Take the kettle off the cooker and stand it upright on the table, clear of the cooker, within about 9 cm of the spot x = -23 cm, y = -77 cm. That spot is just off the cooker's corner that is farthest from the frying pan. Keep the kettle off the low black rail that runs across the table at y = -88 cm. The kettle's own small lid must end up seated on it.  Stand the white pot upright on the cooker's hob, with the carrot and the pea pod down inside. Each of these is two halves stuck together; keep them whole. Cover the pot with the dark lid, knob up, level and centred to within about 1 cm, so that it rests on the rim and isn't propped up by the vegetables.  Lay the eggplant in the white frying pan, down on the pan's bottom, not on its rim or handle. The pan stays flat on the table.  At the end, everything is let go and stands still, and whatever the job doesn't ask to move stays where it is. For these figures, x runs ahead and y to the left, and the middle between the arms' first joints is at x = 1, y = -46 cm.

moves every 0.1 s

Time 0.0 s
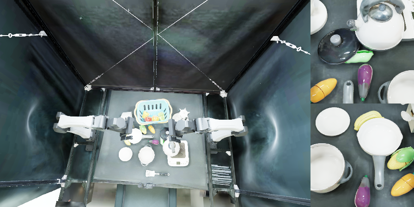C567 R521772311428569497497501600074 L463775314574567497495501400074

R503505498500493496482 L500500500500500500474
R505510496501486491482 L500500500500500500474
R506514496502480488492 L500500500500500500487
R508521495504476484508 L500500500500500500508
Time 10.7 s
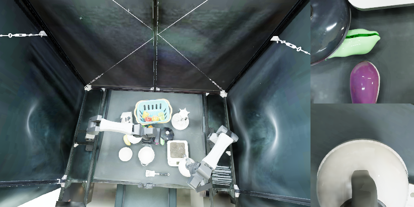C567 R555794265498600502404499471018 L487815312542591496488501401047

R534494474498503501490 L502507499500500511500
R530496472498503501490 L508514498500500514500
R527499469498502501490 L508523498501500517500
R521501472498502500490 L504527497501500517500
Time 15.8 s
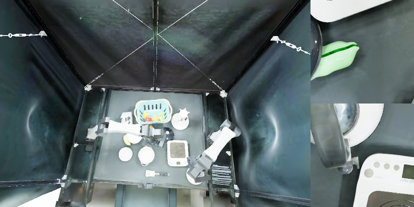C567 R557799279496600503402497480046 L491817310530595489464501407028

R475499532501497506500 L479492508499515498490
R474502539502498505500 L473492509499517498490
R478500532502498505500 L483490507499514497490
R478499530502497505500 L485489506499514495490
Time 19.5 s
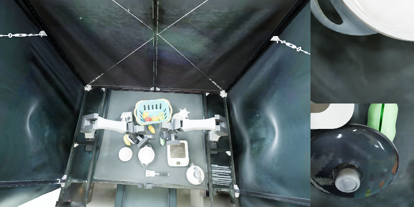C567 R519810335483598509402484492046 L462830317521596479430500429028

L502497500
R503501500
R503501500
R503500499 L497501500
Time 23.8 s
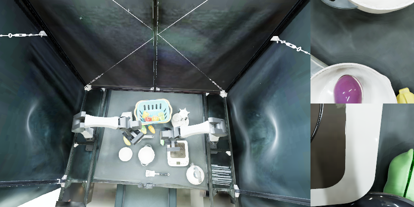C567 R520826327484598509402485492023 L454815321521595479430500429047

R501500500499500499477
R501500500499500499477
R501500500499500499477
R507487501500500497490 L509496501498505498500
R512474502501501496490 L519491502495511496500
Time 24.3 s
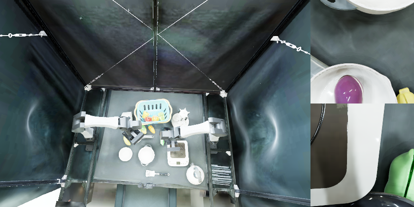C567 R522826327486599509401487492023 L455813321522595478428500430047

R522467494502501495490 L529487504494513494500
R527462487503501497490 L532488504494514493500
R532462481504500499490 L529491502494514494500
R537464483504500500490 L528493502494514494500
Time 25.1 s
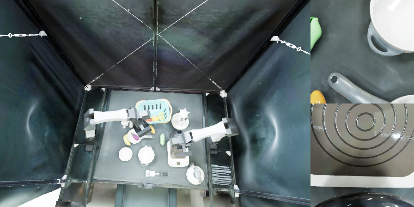C567 R541812319493599514401494488023 L478804326531587461415507448047

R554483510505501496490 L529496504493512495500
R553484512505501496490 L529498504493511495500
R549486513504501496490 L526500504493510496500
R545489513504501496490 L521502503494509497500
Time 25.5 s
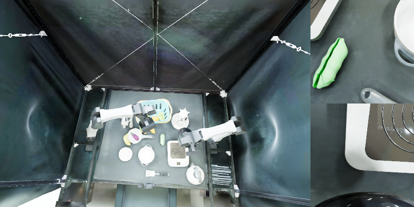C567 R555808321496598517401498488023 L489801329534582454411512455047

R534491510503500497490 L513504500495507499500
R529492509503500498490 L509505500496506500500
R525493507 L508505499497505500500
R523493507 L509505501498504500500
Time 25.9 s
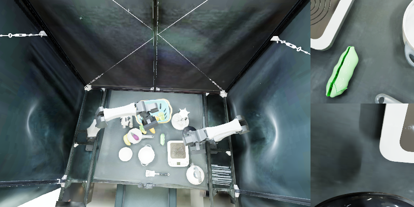C567 R563806323499598519401501488023 L493800330535579450410514460047

R521494506502500500490 L507506501498503500500
R518495506 L505507501498503501500
R516496506 L504508501498502501500
R515496506502500500490 L505508501498502501500
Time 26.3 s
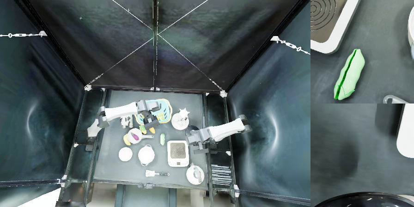C567 R567805324499598520401502488023 L496799331535578448409516461047

R514495505 L505508501498502501500
R514496505 L506507501
R512496504 L504508500
R509497504 L501509499
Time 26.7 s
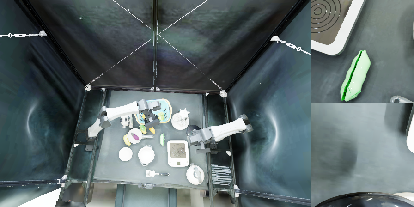C567 R569805325499598520401502487023 L498799332536577447409517462047

R506498503 L499510498499501503500
R505498503 L499509498499501503500
R504498503 L499509498
R504498503 L500509499
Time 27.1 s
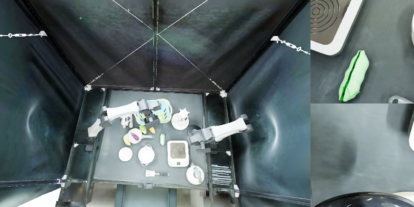C567 R570804325499598521401502487023 L497799332535577447409516463047

R504499502 L499509499
R503499502 L500506499
L500502499
hold
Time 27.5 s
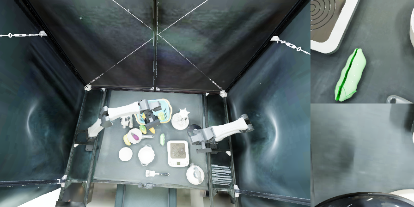C567 R571804325499598521401502487023 L497801332533577446408514463047

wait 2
L509508490499500500500
L517516481499500501500
L520519479499500502500
L527523474
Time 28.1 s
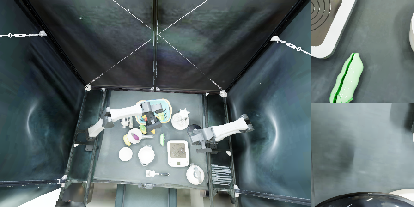C567 R571804325499598521401502487023 L499806328530578445407510464047

L531522473499499500500
L530517478
L531520481500498497500
L529524481500498497500
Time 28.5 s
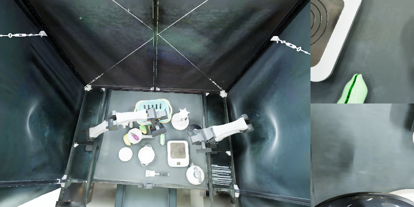C567 R571804325499598521401502487023 L505814320527578443407507465047

L527527483500498497500
L525527485500498497500
L520518490500498496500
L517515493501498496500
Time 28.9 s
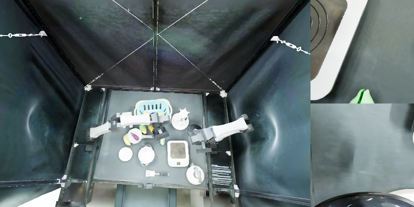C567 R571804325499598521401502487023 L510821316527577442406506465047

L514515494501498496500
L511519493501498498500
L507519493
L506517494
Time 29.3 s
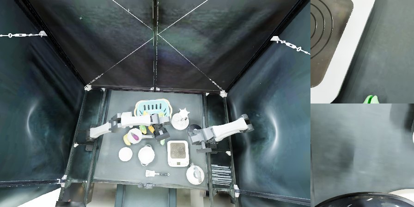C567 R571804325499598521401502487023 L512824315528577442407508465047

L505516495
L503518495
L503517495501498501500
L504516494
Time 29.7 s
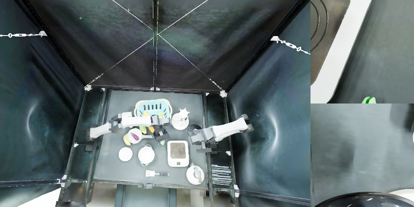C567 R571804325499598521401502487023 L511827314528577442407507465047

L505513495
L505512496
L503512497
L503511498
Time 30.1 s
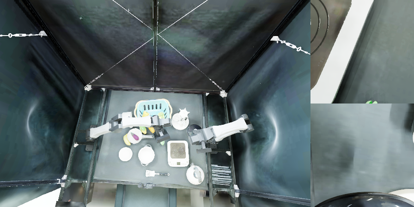C567 R571804325499598521401502487023 L512828313528576442407508465047

L502511498
L502511498
L501511498
L502508498
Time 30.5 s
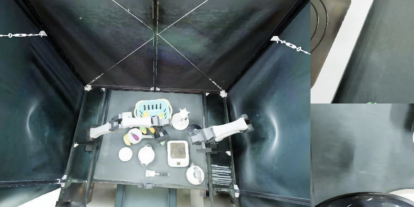C567 R571804325499598521401502487023 L512830312528576442407507464047

L502505500
L502502501
L501501503
L500501503
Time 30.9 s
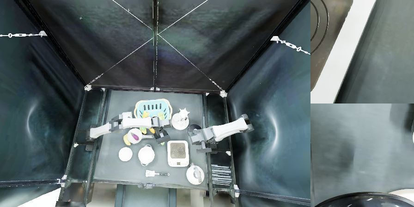C567 R571804325499598521401502487023 L513830312529577443407508464047

L499501502
hold
hold
hold
hold
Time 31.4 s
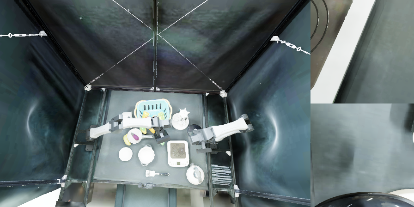C567 R571804325499598521401502487023 L513831312529577444407508464047

L499500500499500501460
L499500500499500500460
L499499500499500500468
L499499499499500501471
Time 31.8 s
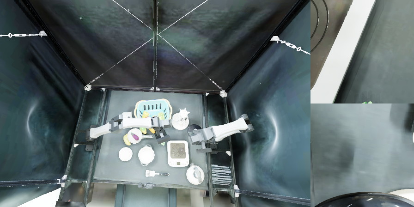C567 R571804325499598521401502487023 L513831312529577444407508464030

L499499499499501501471
L499499499499501500471
L496492502500500502490
L492484504501499504490
L488469501503494506490
L487455498505490506490
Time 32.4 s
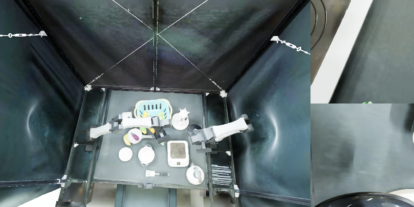C567 R571804325499598521401502487023 L511829313527579445408504462030

L485444492507485506490
L484430486508481504490
L490432486507486500490
L489429479507484497490
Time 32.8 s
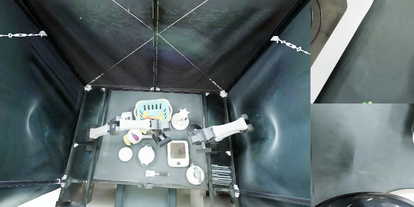C567 R571804325499598521401502487023 L507821308525585453413498450030

L485434476507481496490
L475449474506479500490
L472460469505480500490
L476470470504481500490
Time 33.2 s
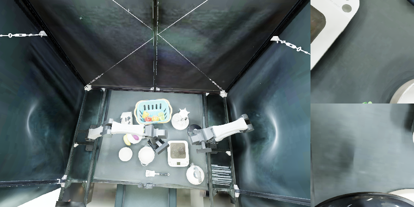C567 R571804325499598521401502487023 L497812298526589462422497438030

L477476473503481500490
L478477474503481499490
L479475476503482498490
L481479473501483497490
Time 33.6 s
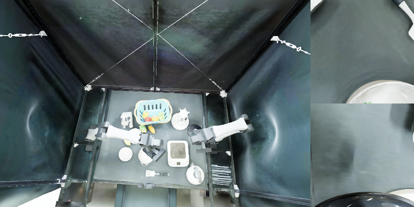C567 R571804325499598521401502487023 L487814289522593470432493427030

L483484471500484496490
L491485481500488495490
L500494490499492493490
L508501496498495491490
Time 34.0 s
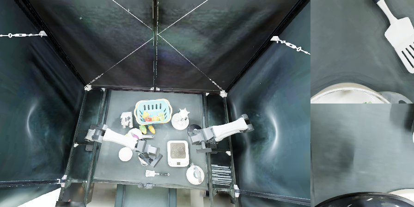C567 R571804325499598521401502487023 L481818282520594473438491422030

L508507500498496491490
L509505500499497491490
L512494498499498490490
L513491497498498489490
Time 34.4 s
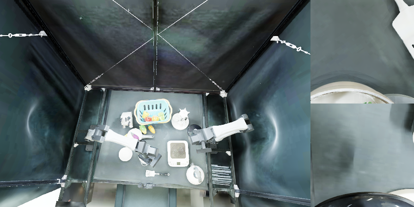C567 R571804325499598521401502487023 L480825282520594474439490421030

L511491497498499490490
L507494498499499492490
L508488498499499492490
L509486497499499492490
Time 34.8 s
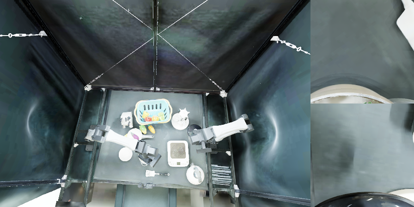C567 R571804325499598521401502487023 L479829282520594473440491421030

L508487497499499492490
L505490498499499493490
L504492497499499494490
L502495497500499494490
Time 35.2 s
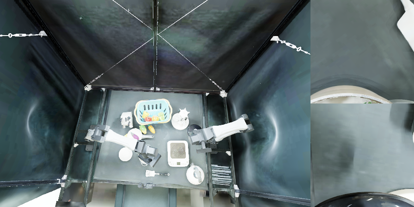C567 R571804325499598521401502487023 L479829282522594473440491421030

L502495497500499495490
L502495497500500495490
L503494497500500496490
L502494497500500496490
L502494497500500496490
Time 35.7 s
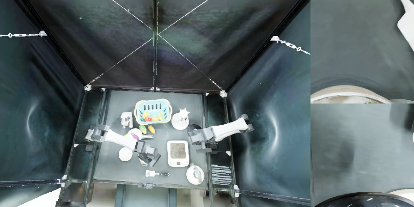C567 R571804325499598521401502487023 L479829282523594473440491420030

L502494497500500496490
L502495498500500496490
L503495498
L503495499
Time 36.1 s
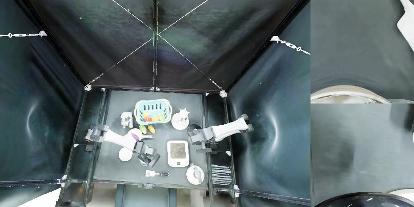C567 R571804325499598521401502487023 L479829282525593474440493420030

L503495499
L503495499
L502495499
L501495500
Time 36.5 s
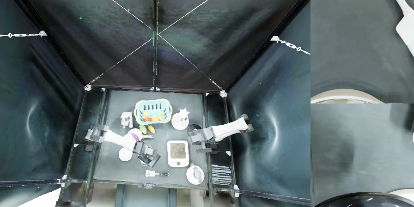C567 R571804325499598521401502487023 L480829281525593474440494420030

L501495501
L501495501
L500495501
L500496501
L500496501
L500498501
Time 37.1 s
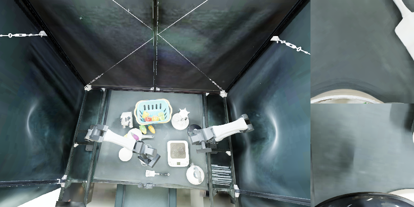C567 R571804325499598521401502487023 L480828281526593473440494420030

hold
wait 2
L499498502501500501514
L498497503501500501510
L491484509501500503510
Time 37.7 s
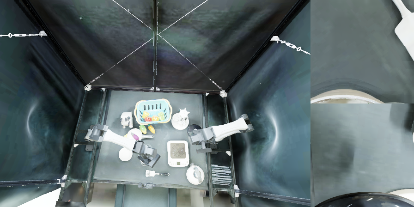C567 R571804325499598521401502487023 L480827281526593473440494420040

L484471515502501505500
L481457525504504505500
L484449533506507504500
L492459542509514505500
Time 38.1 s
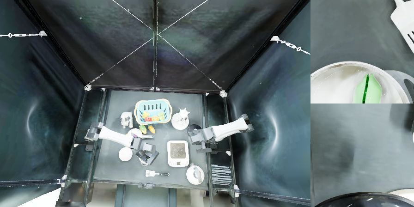C567 R571804325499598521401502487023 L477815287524594475438495421039

L497473547512519507500
L495491535511516508500
L495504535513518510500
L496514536514520512500
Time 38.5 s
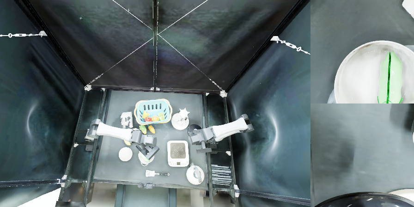C567 R571804325499598521401502487023 L479804297523595479428502430039

L501512542516522511500
L506507547516523509500
L507504549517523507500
L507503547517524507500
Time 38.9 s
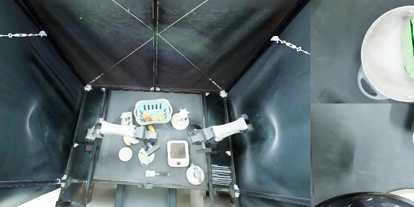C567 R571804325499598521401502487023 L483801309520597488417510445039

L508505544517524506500
L509506542516523506500
L506510531512518506500
L507511528511516506500
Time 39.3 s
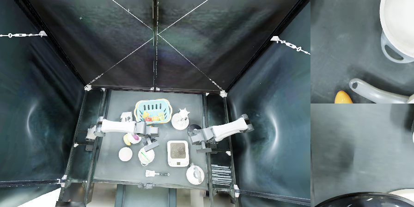C567 R571804325499598521401502487023 L486797319520598496409518462039

L507512525510515505500
L508511524509514505500
L507512521507511505500
L507512519507510504500
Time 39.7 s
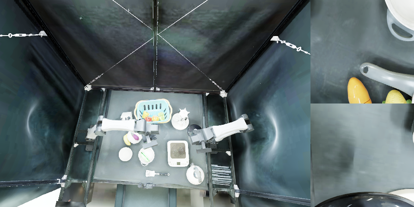C567 R571804325499598521401502487023 L488796325521598501406521473039

L506513516506509505500
L505514515505509505500
L505513515505508505500
L505513515505508504500
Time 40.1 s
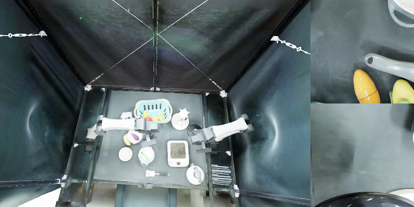C567 R571804325499598521401502487023 L489795328522598503404522480039

L505512515505508504500
L505512513504507504500
L504513510503505504500
L504513508503504504500
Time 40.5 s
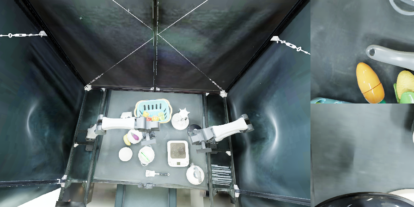C567 R571804325499598521401502487023 L489795330522598504404522485039

L503513506502503504500
L503513505502502504500
L503513505502502504500
L503513505502502503500
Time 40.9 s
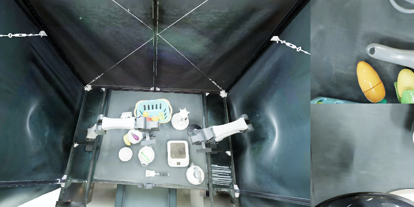C567 R571804325499598521401502487023 L489795330522598504403522486039

L503513504501501503500
L502512503501501503500
L502510502
L501506500
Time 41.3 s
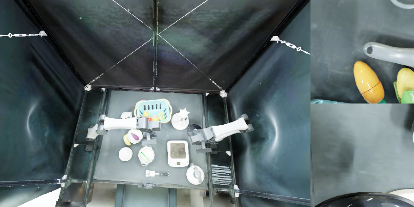C567 R571804325499598521401502487023 L490798331518598505403519488039

L501501500
hold
hold
L503514501500500502512
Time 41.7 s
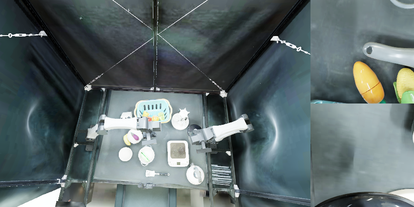C567 R571804325499598521401502487023 L490798331518598505403519488042

L505528502500501505512
L505529502500501506506
L505539503500501508500
L504543504500500509500
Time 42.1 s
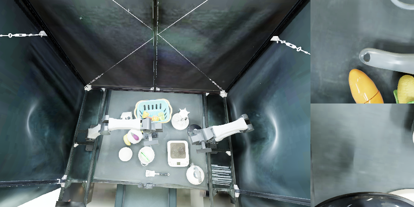C567 R571804325499598521401502487023 L491807332512599505401513489051

L504536503501500507500
L504538503501500507500
L505534503500501505500
L505528502500501503500
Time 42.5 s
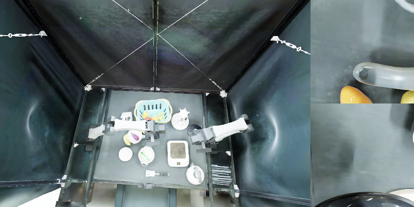C567 R571804325499598521401502487023 L492818333505600506401505489051

L504526502
L502524502500500502500
L502523502
L502520501
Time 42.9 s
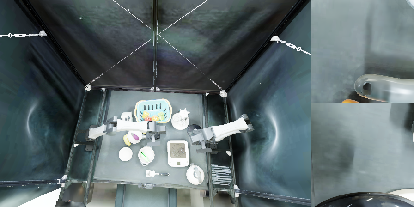C567 R571804325499598521401502487023 L492823333503600506401504490051

L500519501
L499516501500500502500
L498516501
L498515501
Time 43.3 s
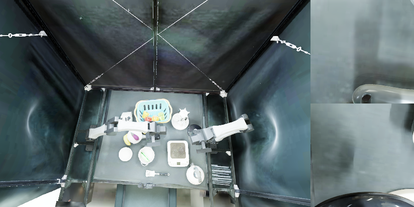C567 R571804325499598521401502487023 L492827333502600506401503490051

L498516501500500502500
L498513502
L500510501
L499508501
